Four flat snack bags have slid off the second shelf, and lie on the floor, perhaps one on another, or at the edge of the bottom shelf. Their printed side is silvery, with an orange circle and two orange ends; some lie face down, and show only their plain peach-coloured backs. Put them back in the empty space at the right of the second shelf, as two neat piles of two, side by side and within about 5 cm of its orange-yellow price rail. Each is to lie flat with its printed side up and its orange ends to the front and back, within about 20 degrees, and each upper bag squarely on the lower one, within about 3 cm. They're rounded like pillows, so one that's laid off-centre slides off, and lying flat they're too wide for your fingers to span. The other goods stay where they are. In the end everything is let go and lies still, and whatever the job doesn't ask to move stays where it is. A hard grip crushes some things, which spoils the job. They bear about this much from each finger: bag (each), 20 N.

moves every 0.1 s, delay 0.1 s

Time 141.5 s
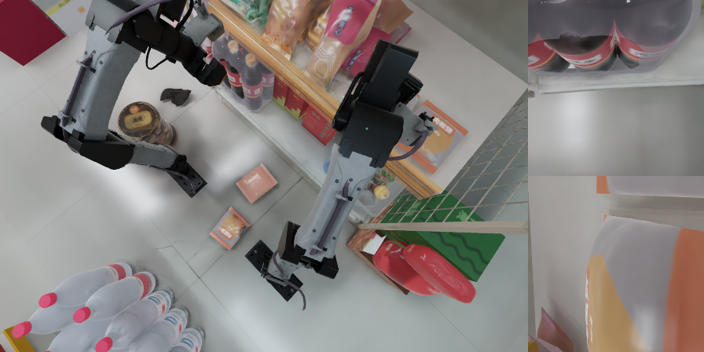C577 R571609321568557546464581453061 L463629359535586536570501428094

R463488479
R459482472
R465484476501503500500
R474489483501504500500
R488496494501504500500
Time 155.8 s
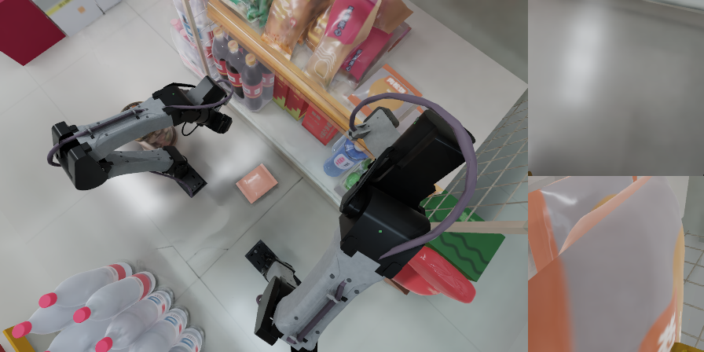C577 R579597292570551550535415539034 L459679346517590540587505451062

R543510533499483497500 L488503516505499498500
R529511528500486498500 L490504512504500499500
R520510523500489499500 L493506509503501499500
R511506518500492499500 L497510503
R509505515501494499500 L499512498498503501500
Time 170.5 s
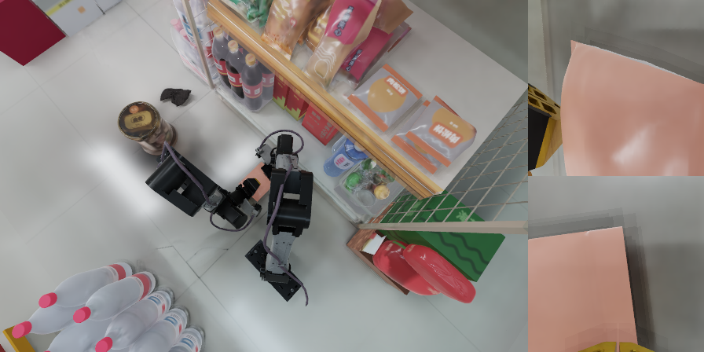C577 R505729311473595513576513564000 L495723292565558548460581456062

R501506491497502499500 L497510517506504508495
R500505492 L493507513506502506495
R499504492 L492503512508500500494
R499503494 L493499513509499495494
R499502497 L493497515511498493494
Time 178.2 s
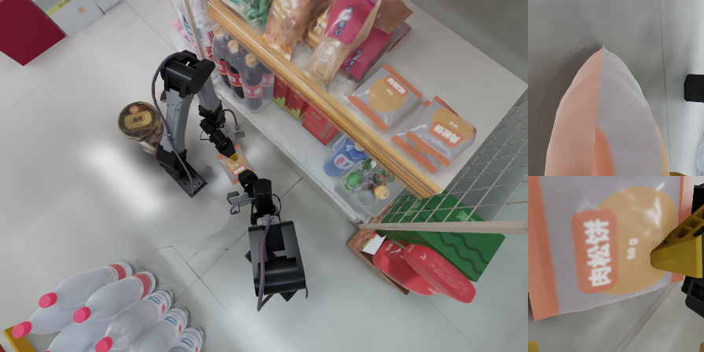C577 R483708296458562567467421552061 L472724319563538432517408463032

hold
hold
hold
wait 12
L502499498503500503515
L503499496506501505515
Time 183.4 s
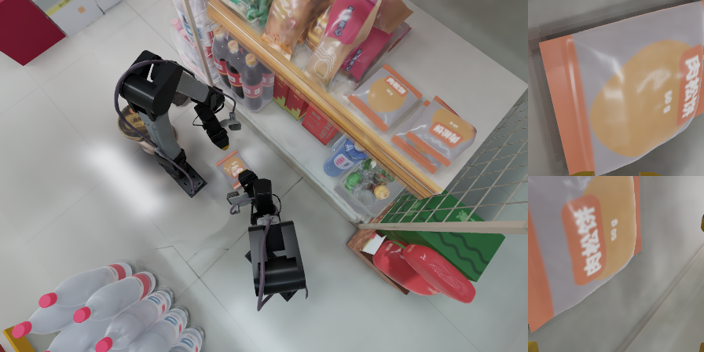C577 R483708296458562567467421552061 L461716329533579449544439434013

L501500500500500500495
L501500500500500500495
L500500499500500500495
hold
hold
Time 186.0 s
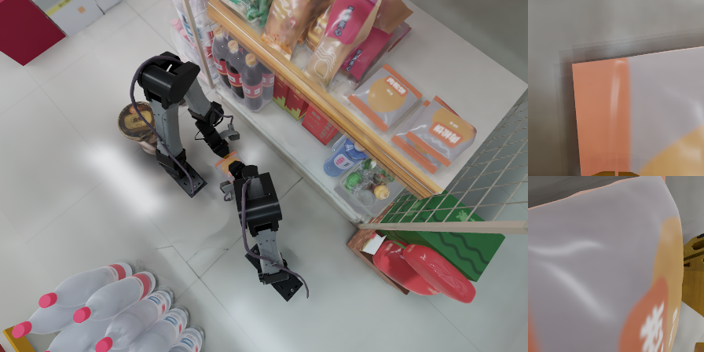C577 R470727310451562561462422549055 L459732324539579453549439438000

R496494508504501501494
R495493509505501502494
R495493509505501502494
R495494508504501501494
R496494506503500501494 L499495502
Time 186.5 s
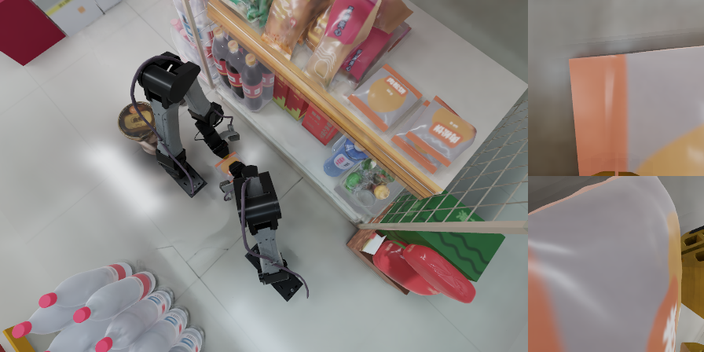C577 R470727310450560562463420548044 L459732323538579452549439438000

R497495506503500501494 L497491503
R498489505503500501494 L495478510
R499484503503500501494 L494467519504501498500
R501473499502500500494 L495457531509502496500
R503461497502500500494 L495454539512503495500
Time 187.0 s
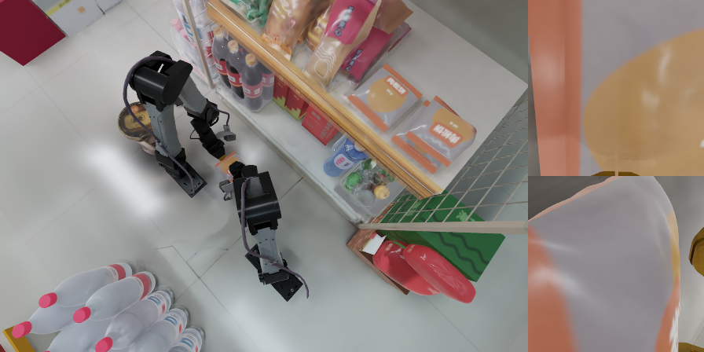C577 R470726310450561562463421548038 L455722321538575445553434447000

R504454496504500501494 L494460537512504496500
R505453498506500501494 L493468533512505497500
R503468498504500501507 L495482525511505498500
R502480498503500501500 L497491520511505499500
R502489499 L499496516510505499500
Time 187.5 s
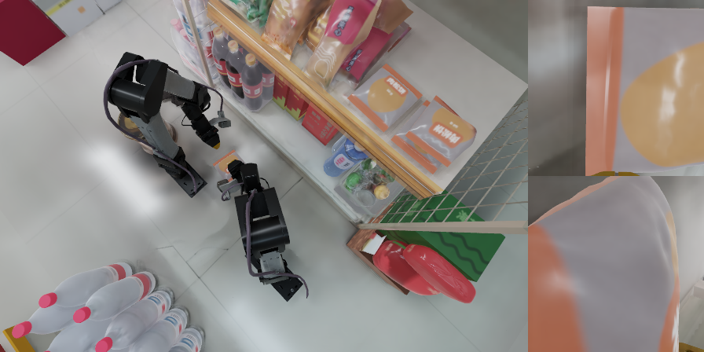C577 R470714309450559563463420547036 L453711327540575448551434444000

R502491498 L499496515509504499500
R502490499 L499496515508503499500
R502490499 L499496515508503500500
R502491500 L500497512507502500500
R502494501 L500498507504502500500
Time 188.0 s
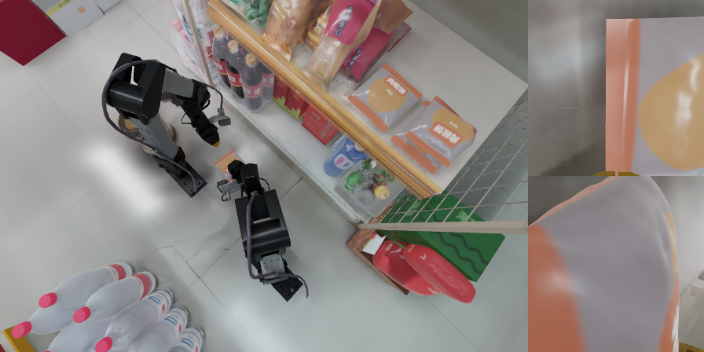C577 R470712309450559563464419546036 L453710330539579452549438439000

R501498500 L499500503
R501499500
hold
hold
hold
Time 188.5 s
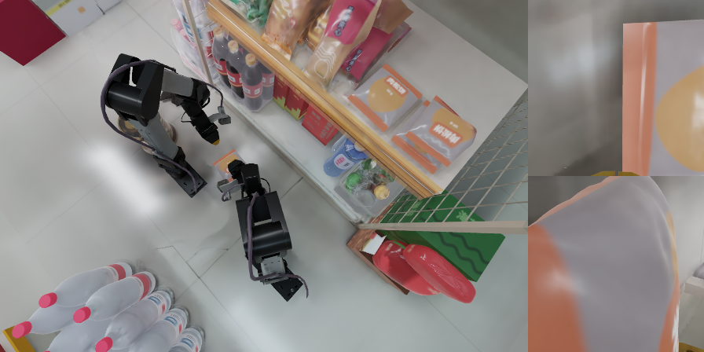C577 R470712309449558564464419546036 L453710331538579452549439437000

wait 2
R501509501 L502504498
R501519503 L503509496
R502531503 L505517493
R503545501496499498500 L506523487497499501500
R502540502497499498500 L506527478494498502500
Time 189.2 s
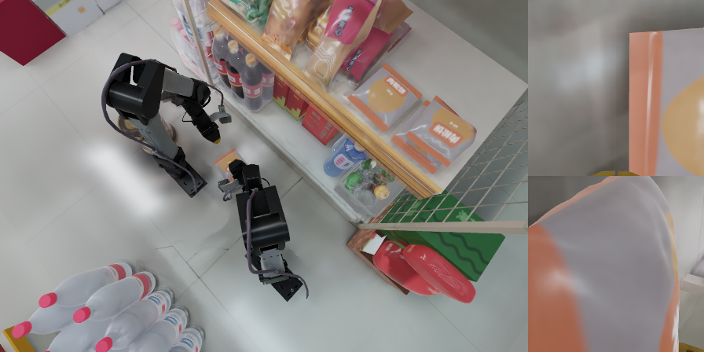C577 R471718309449558564464418545036 L454714334539581456548442434000

R500529506 L507528475493498502500
R500517504500500499526 L507526475493498501500
R501512502499500499526 L507525475492498501500
R504511497498500499513 L506523475492497501500
R506512494497500498500 L506522475492497501500
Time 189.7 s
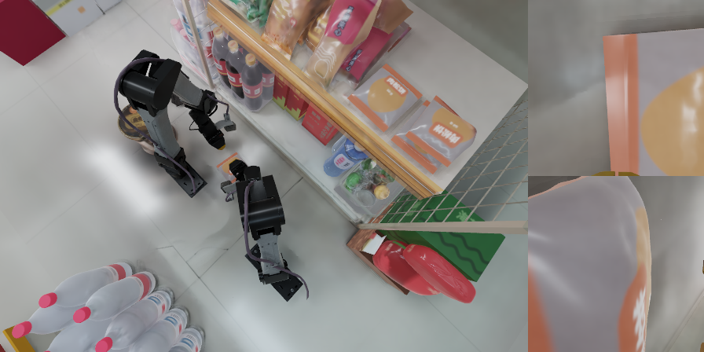C577 R472723310450558564464418545061 L457726330538581456548442434000

R511513487496500498500 L505518476493497501500
R514513479496500497500 L504516477493497501500
R514511477496500498500 L503513478493498501500
R512507481 L502511479493498501500
R507503487 L500506481493498501500
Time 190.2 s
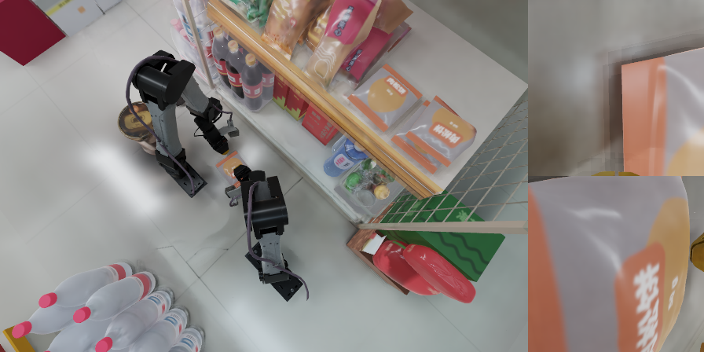C577 R477726303451562562462421549061 L459732328538581456548442435000

R503503489 L499503483493498501500
R497503494 L499501484494498501500
R494504498 L499501485495499500500
R490504504 L499501485495499500500
R488504510 L499501485495499500500
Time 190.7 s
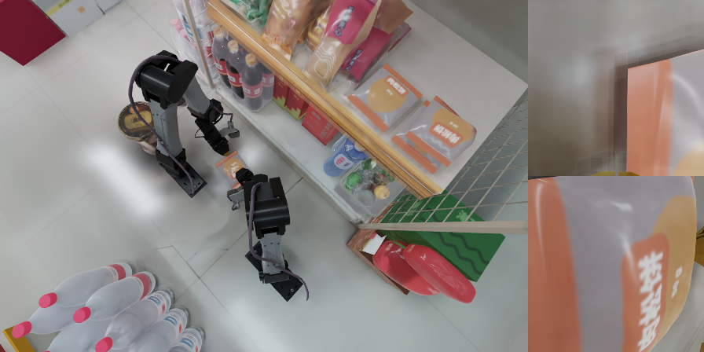C577 R478725302451561562462421548061 L459732326539581455549441436000

R484503516 L499501488495499500500
R483503519 L500500491497499500500
R485504518 L500500495
R488505515 L500500497
R492506510499501500495
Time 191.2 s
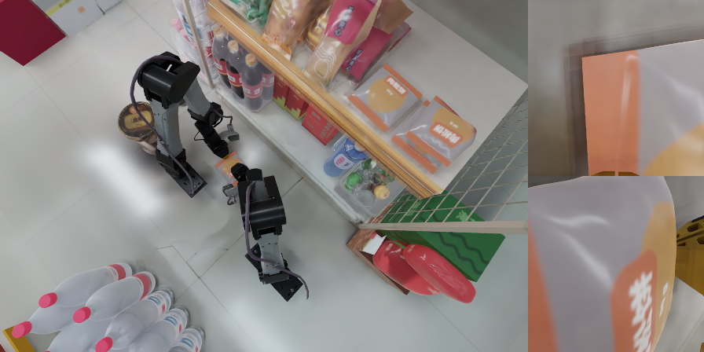C577 R473725307451561562462421547061 L459732323539579452550438439000

R494506507500501500495
R494507505500501500494
R494507505500501501494
R493507506501501501494
R493507506501501501494
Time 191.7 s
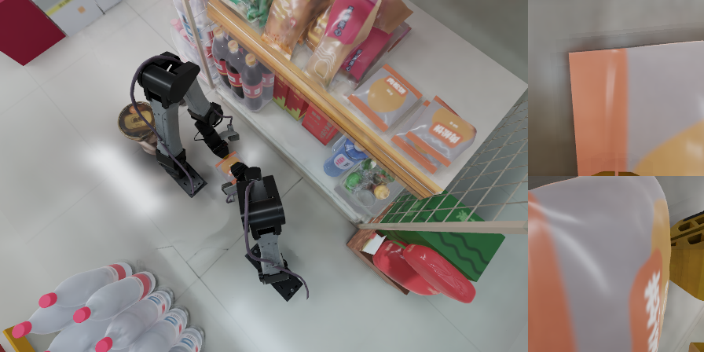C577 R472724309450559563463420546051 L459732323539579452550438439000

R493507505500501501494
R494508504500501501494
R494508503499500501494 L499495502
R494509502499500500494 L498491504
R495503501499500500494 L495478510
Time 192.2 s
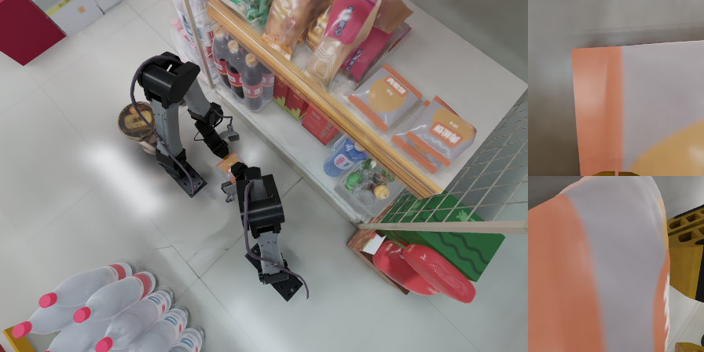C577 R471724310450558564463419545039 L458731321538578450551437441000

R498496499499501500494 L493466518
R502483495499501500494 L492457529507501497500
R505471493499501500494 L492454538510502496500
R506464492501501500494 L491460537511503497500
R506462495503501501494 L491467533511504498500
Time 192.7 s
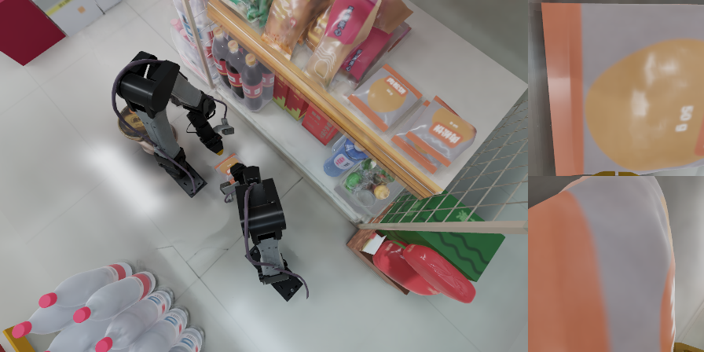C577 R471718308450560563463420547034 L455714325539575447552434445000

R505475495502500500495 L493481525510504498500
R503488496501500500507 L495491520509504499500
R503496496 L496496515508503500500
R503499495 L497496514507502500500
R504499495 L497496514507502500500
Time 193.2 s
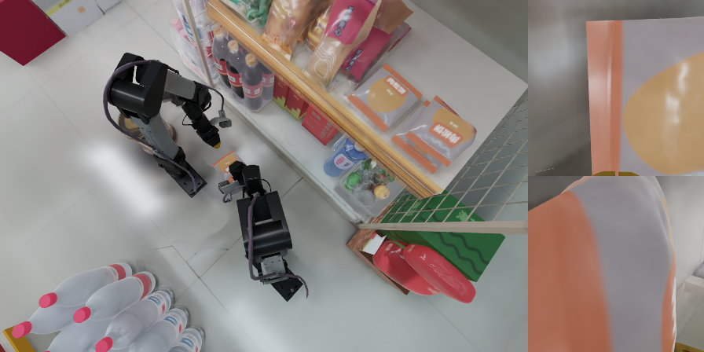C577 R471713308449558564463419545033 L454711328539576448550435442000

R503499496 L497496514506502500500
R503497498 L498496512505501500500
R502496500 L498498507503501500500
R502497500 L499499503
hold
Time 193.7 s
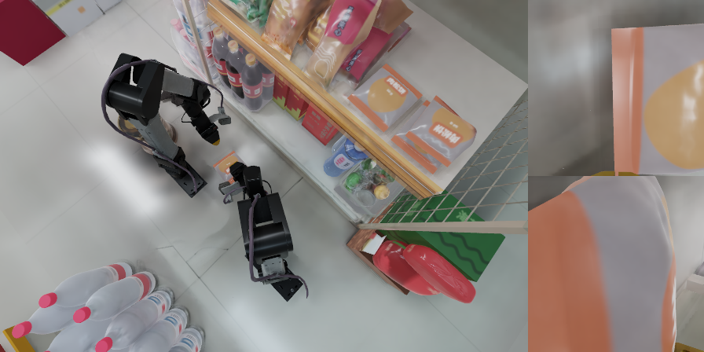C577 R472712307450558564464419545033 L453710331538579452549438438000

hold
hold
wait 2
R503493498499501500500 L500497500
R506486496499502501500 L500494500
R512469497501505503500 L501492501500500500507
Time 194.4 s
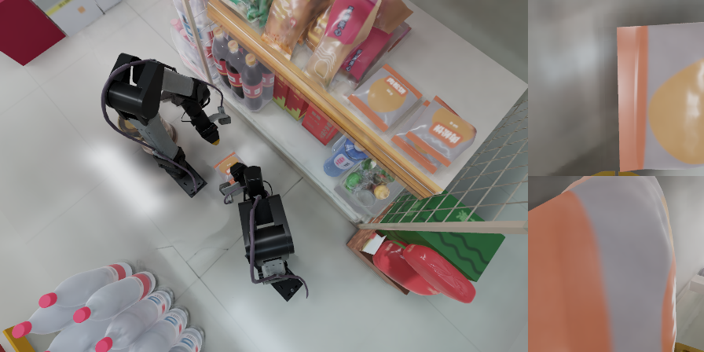C577 R473711305450560563463420547033 L453709331538578451549438439000

R517458498502507504500 L501491502501500500507
R523446498503511506500 L501491501501500500518
R526439499504513507500 L501490501500500500515
R529434498506515508500 L501491501500500500521
R530433498507517509500 L501492501501500500514
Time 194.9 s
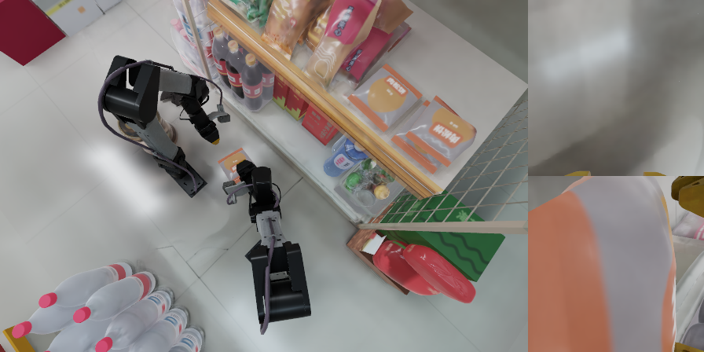C577 R483689303456555571474416548033 L453705331538578451549438439026

R531430498509518508500 L501492501501500500520
R533427500510519508500 L501492501500500500514
R535419504513520507500 L501493501500500500521
R536409507516520506500 L501493501500500500515
R538407505517521505500 L501493501501500500521
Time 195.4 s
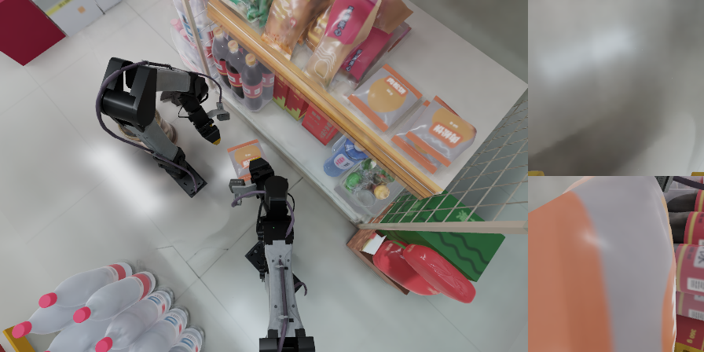C577 R495660300469541585491409541033 L453702331538578450549438439060

R540408502517522504500 L501493501501500500515
R544412499516524504500 L501493501501500500522
R548414497515525504500 L501493501500500500515
R555418497513528503500 L501492501500500500512
R560421496512531503500 L501492501501500500506
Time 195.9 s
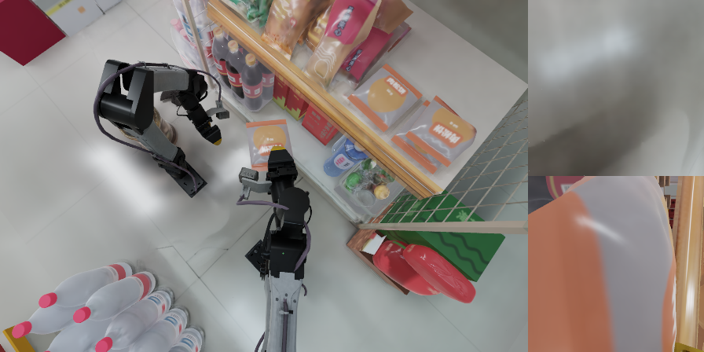C577 R514625298496522598503402522033 L453698331538578450549438439092

R566428499509534503500 L501492501
R570435503506536503500 L500491500
R574446513503537503500 L500491500
R576454519500537503500 L501491501
R576464527498536502500 L501491502
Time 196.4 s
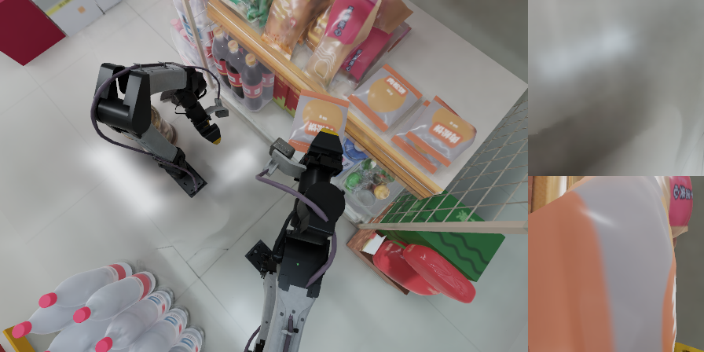C577 R536604302532518593511402516033 L453695331538578451549438439094

R574470533497535501500 L501490501
R567482536497532501500 L500489501
R562491537496529500500 L501489501
R551499532497524499500 L501490501
R543503527498520499500 L501490501
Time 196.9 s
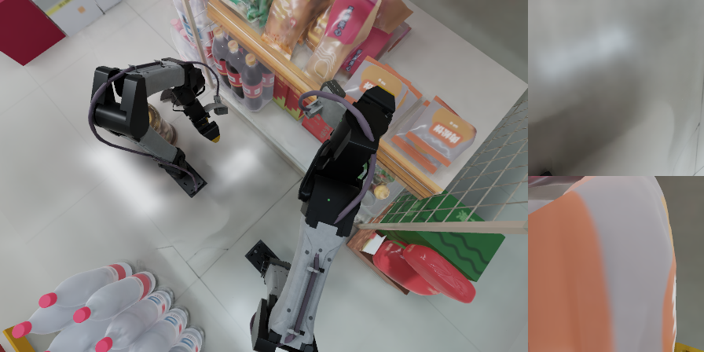C577 R561600320562527574516404521033 L453690331538578451549438439094

R532504518500515499500 L500491501
R525502513501511499500 L500492501502500499500
R517498507503508499500 L500495501
R512493505504506499500 L501498501
R509492504504505499500 L501499501
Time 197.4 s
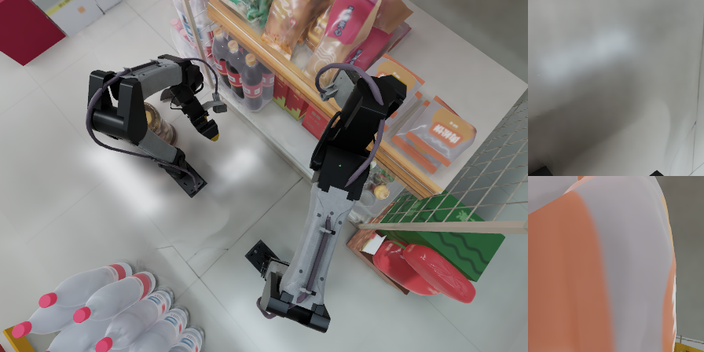C577 R566603323567528569517404522033 L453687331538579452549438438094

R508493504503505499500
R508493504503505499500
R508493504503505499500
R506496503503504500500
R504499502502503500500
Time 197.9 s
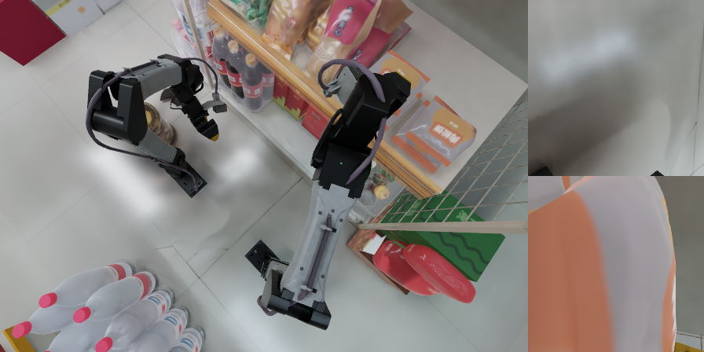C577 R568602324569526567517403520033 L453687331538579452549439438094

R502499501
hold
hold
hold
hold
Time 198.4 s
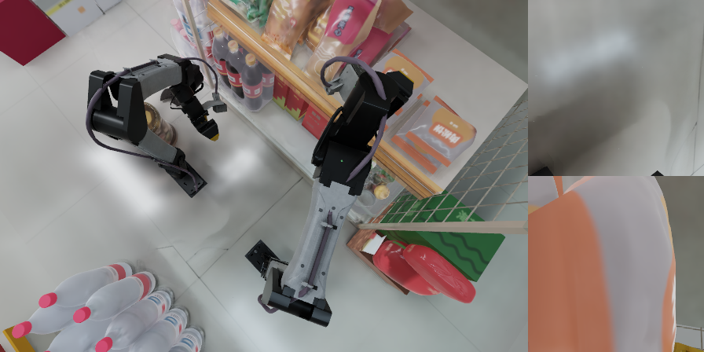C577 R569601324571525566518403518033 L453687331539579452549439438094

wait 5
R501506501
R503513501
R505522500
R507533498496499500500
R506527495497499500500
R503518493497499500500
